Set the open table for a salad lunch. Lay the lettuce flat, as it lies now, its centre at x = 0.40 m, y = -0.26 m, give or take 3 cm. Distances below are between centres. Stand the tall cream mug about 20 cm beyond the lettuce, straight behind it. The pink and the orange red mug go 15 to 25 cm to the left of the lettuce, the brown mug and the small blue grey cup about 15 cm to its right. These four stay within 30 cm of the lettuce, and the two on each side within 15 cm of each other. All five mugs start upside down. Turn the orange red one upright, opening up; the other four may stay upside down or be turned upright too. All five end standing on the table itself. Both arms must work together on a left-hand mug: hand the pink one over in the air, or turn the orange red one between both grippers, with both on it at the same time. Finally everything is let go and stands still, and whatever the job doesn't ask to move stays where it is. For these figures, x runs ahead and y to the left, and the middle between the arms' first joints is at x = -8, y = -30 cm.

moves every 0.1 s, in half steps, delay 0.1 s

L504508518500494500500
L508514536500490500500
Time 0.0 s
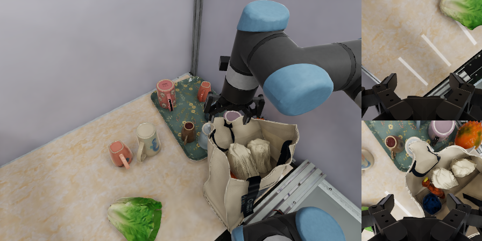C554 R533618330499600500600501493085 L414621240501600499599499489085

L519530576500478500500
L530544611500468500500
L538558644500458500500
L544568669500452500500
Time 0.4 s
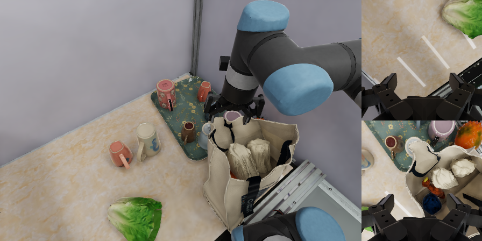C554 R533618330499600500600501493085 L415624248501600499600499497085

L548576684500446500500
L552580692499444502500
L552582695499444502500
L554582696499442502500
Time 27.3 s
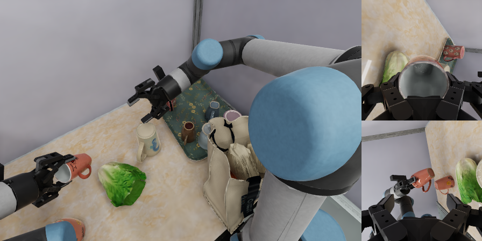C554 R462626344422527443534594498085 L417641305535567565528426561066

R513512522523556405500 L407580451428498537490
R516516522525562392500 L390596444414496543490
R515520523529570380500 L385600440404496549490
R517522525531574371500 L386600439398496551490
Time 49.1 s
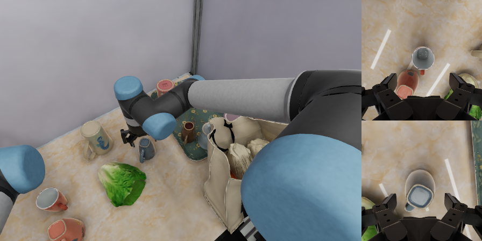C554 R465668343500600500596500529078 L390640291500600500539500592085

R569442534498420493500
R591466542496394492500
R606482548497378490500
R616492551496370489500
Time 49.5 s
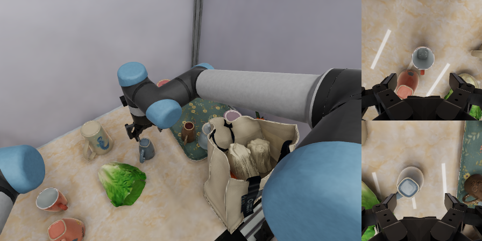C554 R471660346503600499583498555078 L390640291500600500539500592085

R621498552496366489500
R625502553494364488500
R625502553494362488500
R627504554494362488500
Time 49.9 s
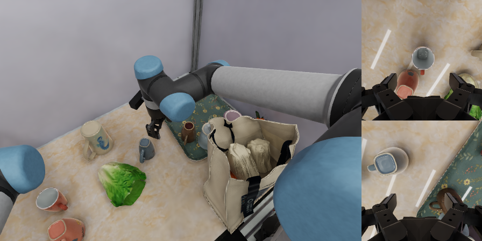C554 R485660352507600500542497591078 L390640291500600500539500592085

R627504554496362489500
R613506549496370489500
R598508542496378489500
R578524533499410492500
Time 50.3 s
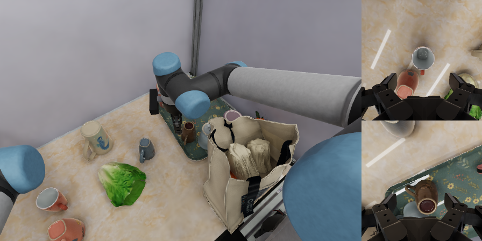C554 R499660358511599503486498599078 L390640291500600500539500592085

R558540526499440494500
R540538517500466497500
R526530512500484497500
R515520506500494497500
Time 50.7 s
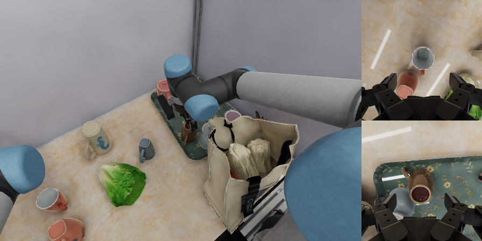C554 R506663362512599506457500590078 L390640291500600500539500592085

R510514503
R508510503
R506508502
R504506501
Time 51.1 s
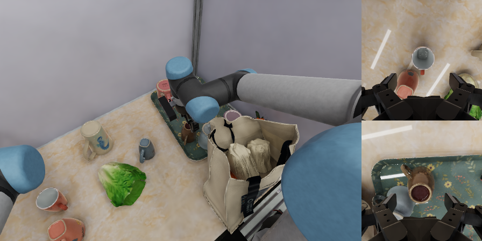C554 R507665362513599506455500589078 L390640291500600500539500592085

R504504501
hold
hold
hold
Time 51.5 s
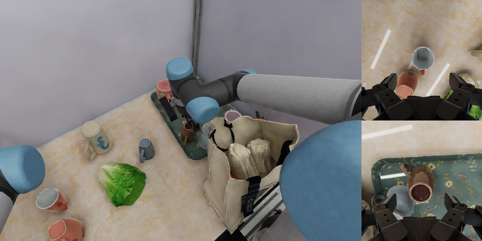C554 R508665362513599506456500590078 L390640291500600500539500592085

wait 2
R498506499
R500514500
R499522502
R499524502
R499528502
R500530500
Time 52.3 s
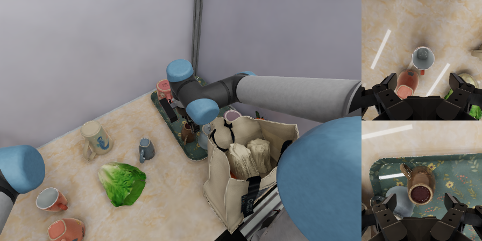C554 R508667362513599506456500590078 L390640291500600500539500592085

R500532500
R500532500
R500534500
R500534500
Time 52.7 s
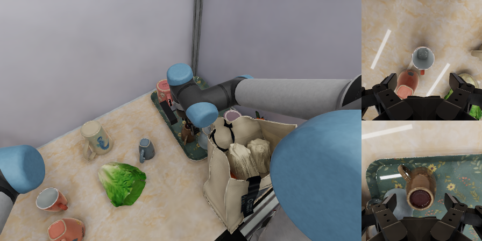C554 R508671362513599506456500590078 L390640291500600500539500592085

R500534500
R500534500
R498534499
R498534499
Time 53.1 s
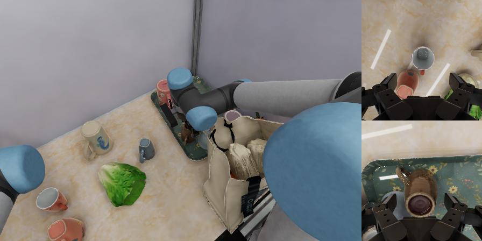C554 R508674362513599506456500590078 L390640291500600500539500592085

R498534499
R498518499499500502460
R498504499499500502460
R498496499499500502460
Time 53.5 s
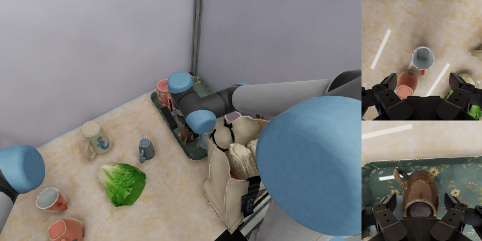C554 R508678362513599506456500590078 L390640291500600500539500592085

R500494500
R500494500502500501460
R499494502502500501460
R499494502502500501460
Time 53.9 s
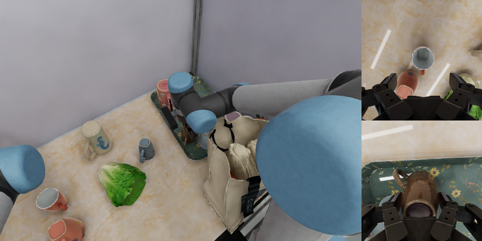C554 R508679362513599506456501590059 L390640291500600500539500592085

R499494502502500501460
R499494502
R499496502
hold
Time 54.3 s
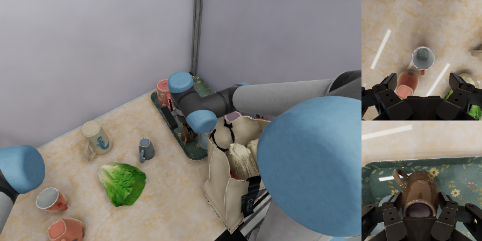C554 R508678362512599506456500590059 L390640291500600500539500592085

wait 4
R501480498
R501460498
R480440470
R458426442
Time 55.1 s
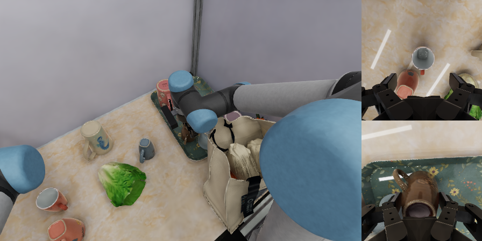C554 R508676362512599506456500590059 L390640291500600500539500592085

R428438399
R403454366
R386472341
R377484327
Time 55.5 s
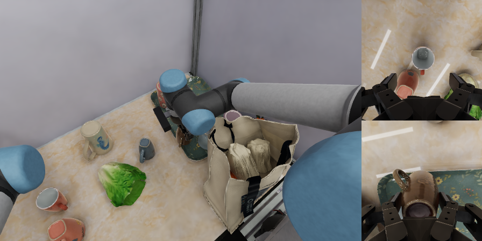C554 R501669352512599506456500590059 L390640291500600500539500592085

R378504325
R381520328
R409546364
R435566400
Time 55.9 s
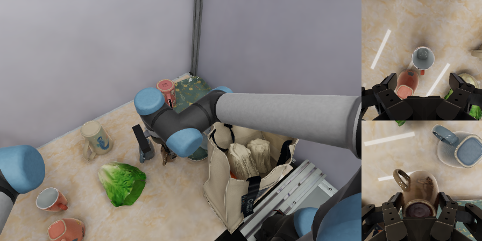C554 R487668333512599507456499590059 L390640291500600500539500592085

R462570437
R479568465
R490552480
R496536489
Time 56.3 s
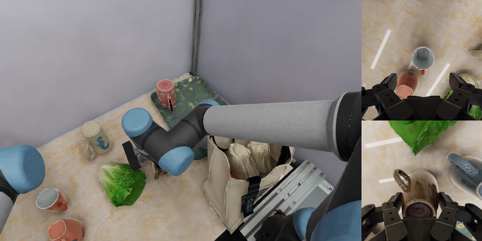C554 R481675324512599507456499590059 L390640291500600500539500592085

R498522493
R499514494
R499510494
R498506496
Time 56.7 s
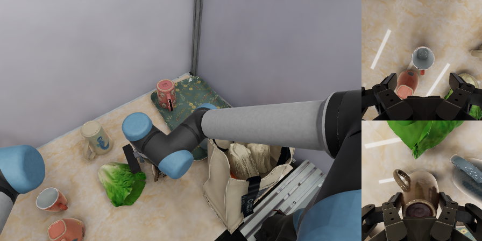C554 R480678323512599507456499590059 L390640291500600500539500592085

R500504497
hold
hold
hold
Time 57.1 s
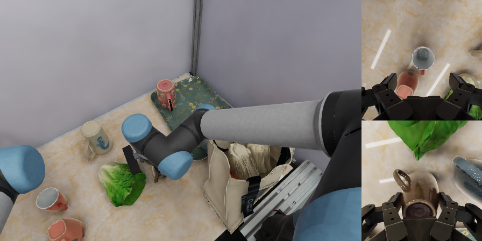C554 R480679323512599506456500590059 L390640291500600500539500592085

hold
R500496500500500500518
R500496500500500500518
R500496500500500500518
R499494502500500500518
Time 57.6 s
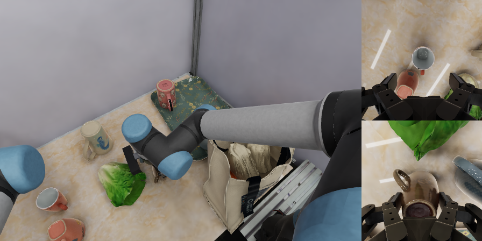C554 R480679322512599506455500590061 L390640291500600500539500592085

R499476502500500500515
R499458502
R499432502
R499410502
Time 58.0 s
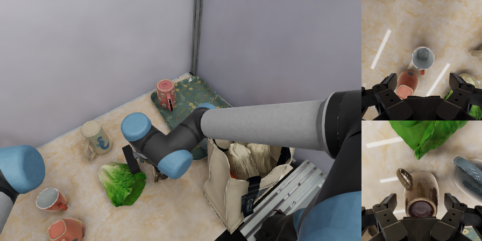C554 R480677322513599506455500590077 L390640291500600500539500592085

R503382502
R510362503
R534342505502500501507
R557328507502500501507
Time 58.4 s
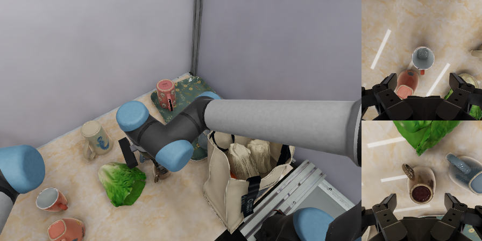C554 R481665322513599506455500590078 L390640291500600500539500592085

R592330510500500500507
R617338514500500500507
R634352514
R643366516
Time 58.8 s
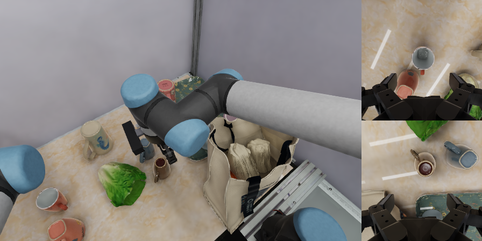C554 R490645323513599506455500589085 L390640291500600500539500592085

R625390513
R606412511
R571440508
R545464506
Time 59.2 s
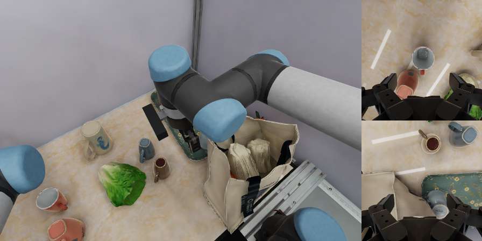C554 R505631325513599506455501589085 L390640291500600500539500592085

R524480505
R512490504
R506494505
R505496504
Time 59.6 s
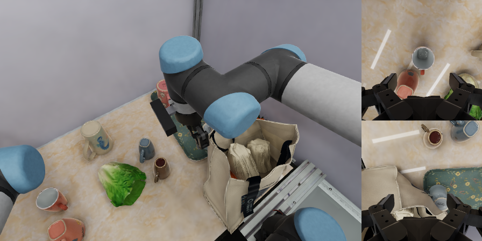C554 R509628325513599506455501589085 L390640291500600500539500592085

R502498504
hold
hold
hold
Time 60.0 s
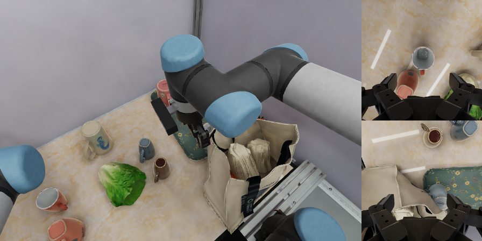C554 R509627325513599506455500590085 L390640291500600500539500592085

hold
hold
hold
hold
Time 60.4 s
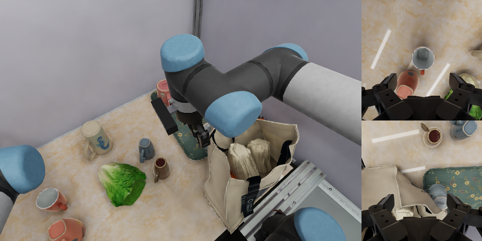C554 R509627325513599506455500590085 L390640291500600500539500592085

hold
hold
hold
hold
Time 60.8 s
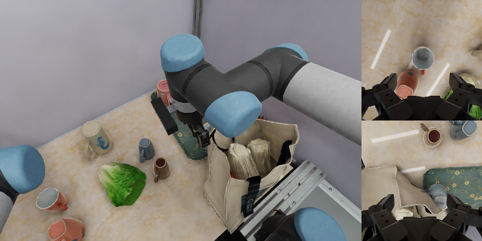C554 R509627325513599506455500590085 L390640291500600500539500592085

hold
hold
hold
hold
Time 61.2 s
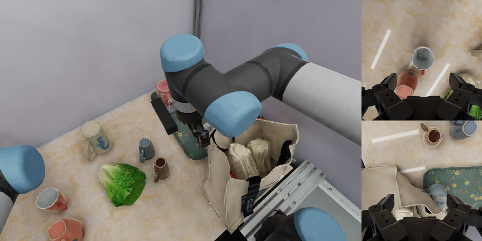C554 R509627325513599506455500590085 L390640291500600500539500592085

done
